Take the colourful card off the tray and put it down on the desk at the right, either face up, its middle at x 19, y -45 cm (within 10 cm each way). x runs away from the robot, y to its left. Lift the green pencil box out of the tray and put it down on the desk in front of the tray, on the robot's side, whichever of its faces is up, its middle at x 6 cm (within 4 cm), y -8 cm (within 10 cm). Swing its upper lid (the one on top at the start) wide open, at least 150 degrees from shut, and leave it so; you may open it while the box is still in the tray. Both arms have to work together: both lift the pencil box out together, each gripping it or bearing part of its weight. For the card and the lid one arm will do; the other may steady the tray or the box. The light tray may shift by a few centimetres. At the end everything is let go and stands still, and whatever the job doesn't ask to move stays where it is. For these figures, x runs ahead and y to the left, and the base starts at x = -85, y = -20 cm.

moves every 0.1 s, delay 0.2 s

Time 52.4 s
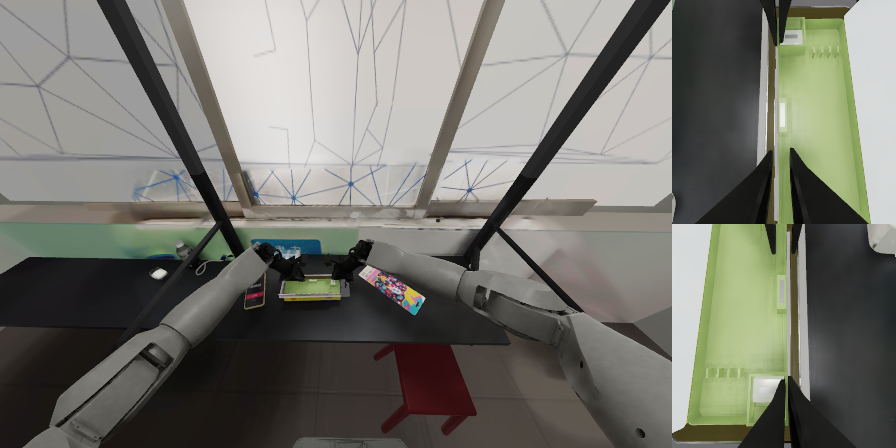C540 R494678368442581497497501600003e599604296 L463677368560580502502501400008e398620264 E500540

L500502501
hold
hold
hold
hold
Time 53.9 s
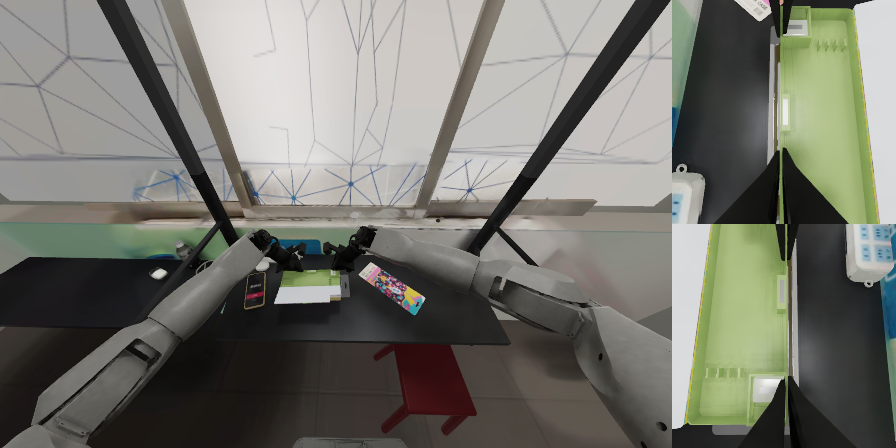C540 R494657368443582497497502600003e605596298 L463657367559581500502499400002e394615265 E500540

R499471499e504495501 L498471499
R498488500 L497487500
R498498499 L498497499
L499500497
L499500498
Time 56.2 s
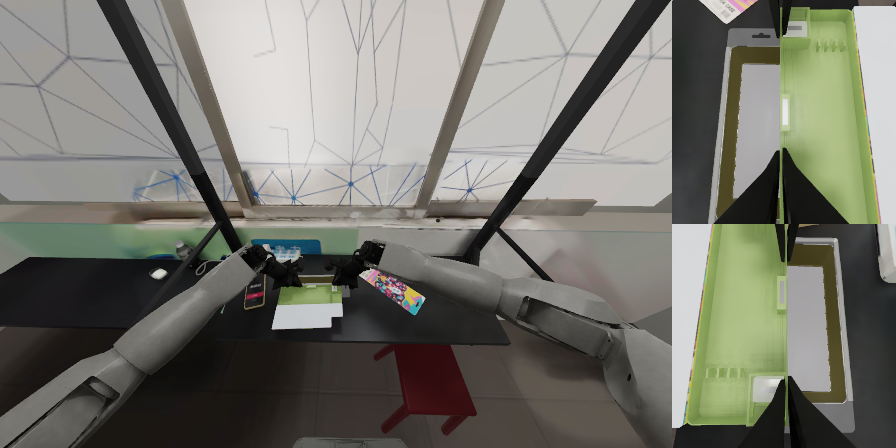C540 R495663348441581497497501600003e615603289 L465663348560580501502500400002e385615250 E500540

R501515490 L501516489
R501514495 L501515494
R501516498 L501515498
R501517499 L501516499
R501512498 L500512498
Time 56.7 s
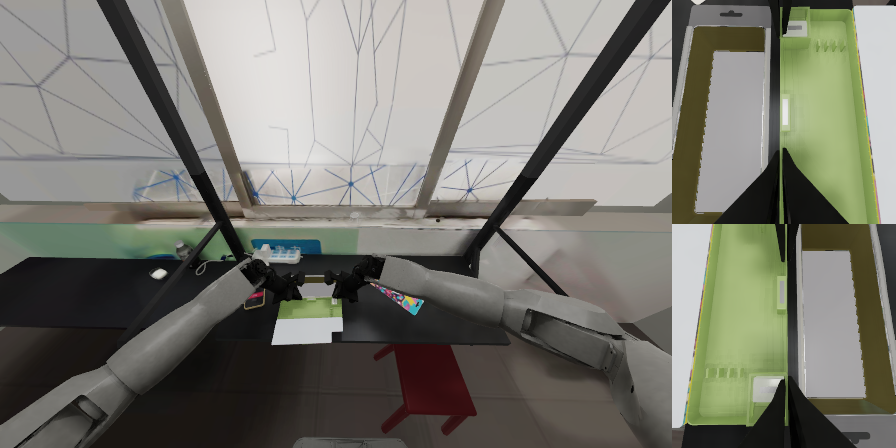C540 R495670343441581497497501600003e616606285 L465670342560580501502500400002e383617245 E500540

R502512499 L501511499
R502510502 L501510500
R501510502 L501510501
R501510502 L500510501
R501508501 L501508501
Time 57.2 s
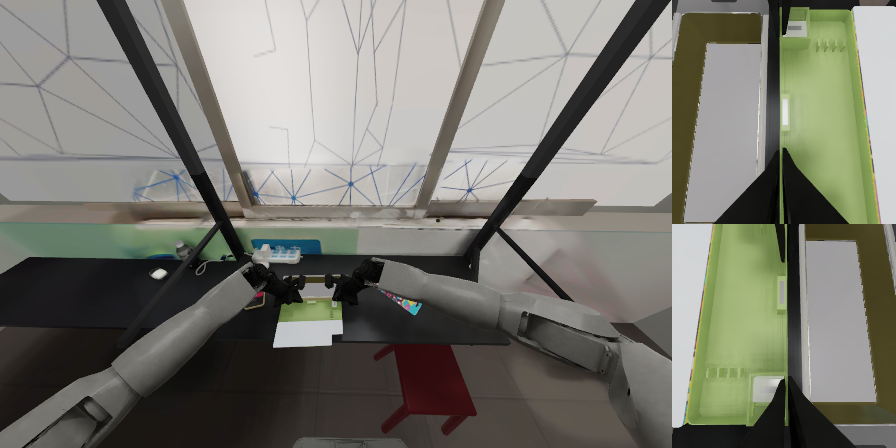C540 R495675342441581497497501600003e615608284 L465675342560580501501500400002e384618245 E500540

R501508501 L501508501
R502509501 L501508501
R502509501 L500508501
R501506501 L500506500
R502504501e498505497 L500503500
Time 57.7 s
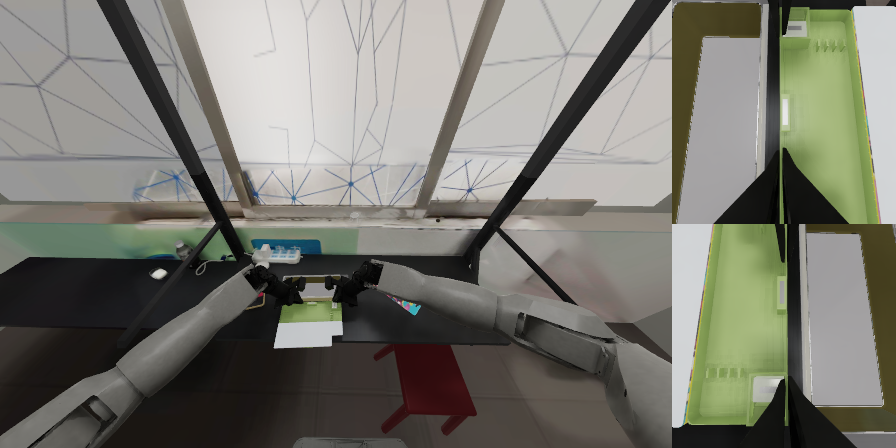C540 R495678342441581497497501600003e615609284 L465678342560580501501500400002e385619245 E500540

R501502501e498505498 L501502500
R501504500 L501502500
R501503501 L501502500
R501502501 L501502500
L501502500
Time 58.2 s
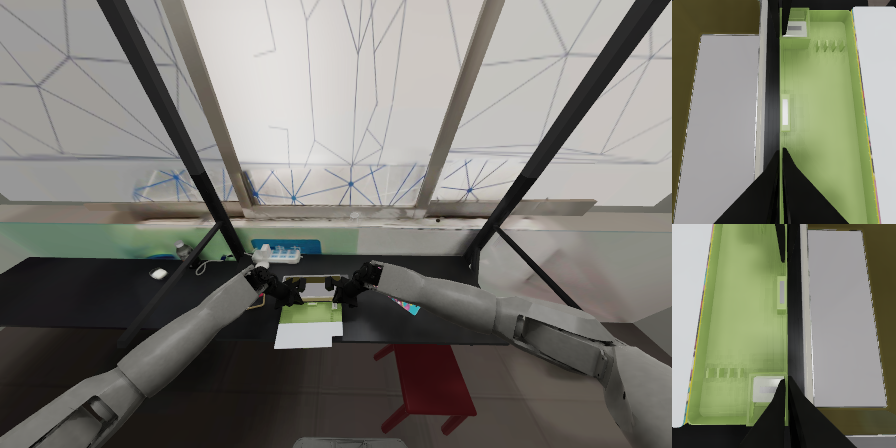C540 R495679343441581497497501600003e614610283 L465679342560580501501500400002e385620245 E500540

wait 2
R501501500500499499514 L500501500500500500514
R501501499500499499507 L500501499500500500506
R500500500500500500507 L501501499500500500506
R501499502 L501499498
R501491502 L501490499
R501483502 L501483499
R502471502 L499471500
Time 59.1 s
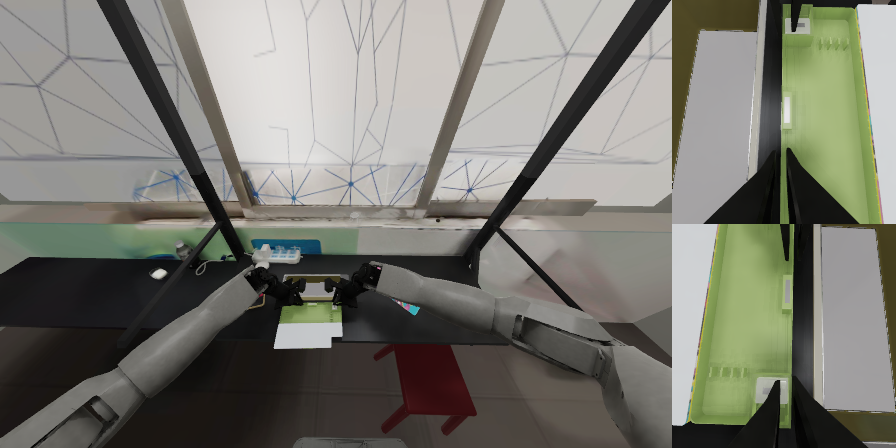C540 R495679341442581495495502600011e615610284 L465679342559581501502500400009e385619245 E500540

R504461505 L494463503
R508454506 L489455505
R511454505 L486453504
R509471503 L490471501
R505489503 L495489501
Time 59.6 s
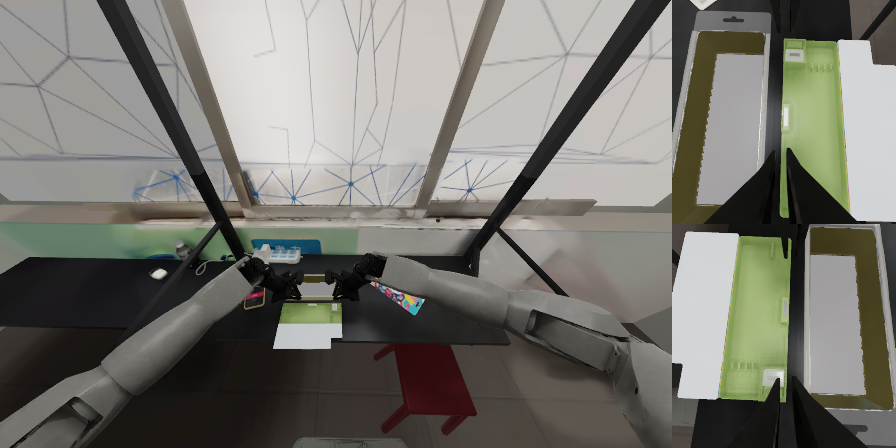C540 R497662341442581496495502600011e618605285 L463663342560580501502500400009e382615245 E500540

R502499501
R501502498 L501501498
R500501498
hold
hold
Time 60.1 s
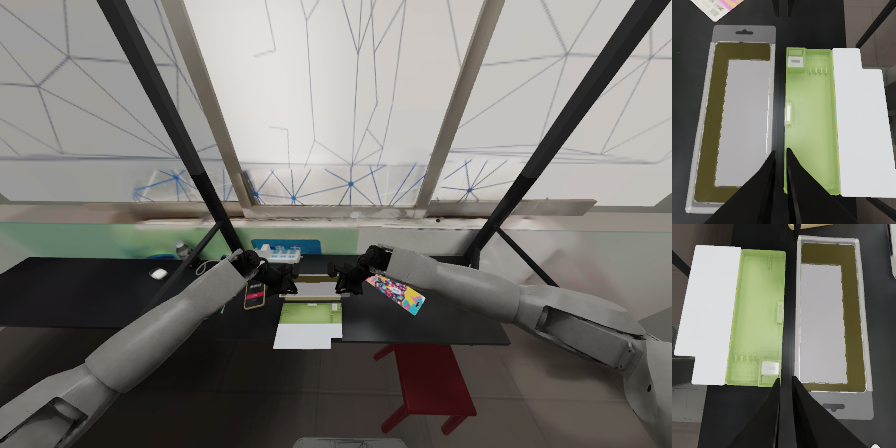C540 R498659343442581497496501600011e620602285 L461659343559581502502501400009e379612245 E500540

hold
hold
hold
hold
hold
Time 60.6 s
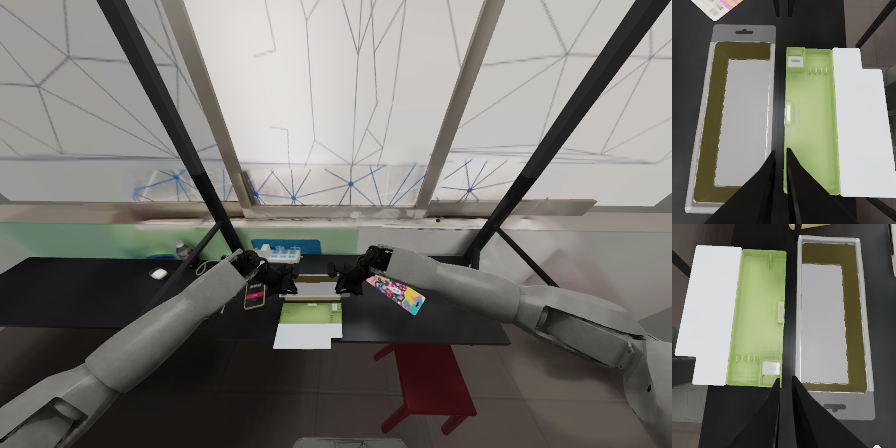C540 R498659343442581497496501600011e620602285 L461659343559581502502501400009e379612245 E500540

hold
hold
hold
hold
hold
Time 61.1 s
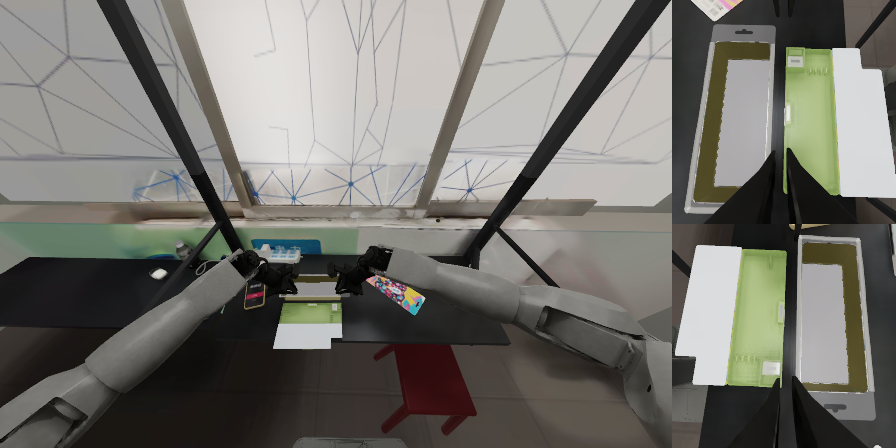C540 R498659343442581497496501600011e620602285 L461659343559581502502501400009e379612245 E500540

done
